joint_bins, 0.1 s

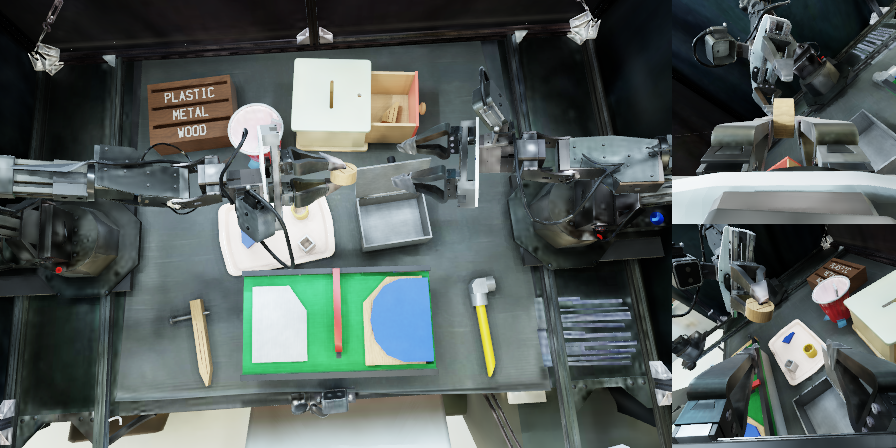R joints -9 -40 60 5 -6 25, 48 -124 253, 14 95 -27, 84 -26 -48, 65. L joints 3 -6 37 -5 -21 52, 36 -28 263, 6 -98 -17, -69 8 -72, 18. Camera -168 -18 852, 21 -1 -98, -6 -100 -1

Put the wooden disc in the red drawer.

135 132 131 127 109 143 250 125 132 127 129 119 126 0
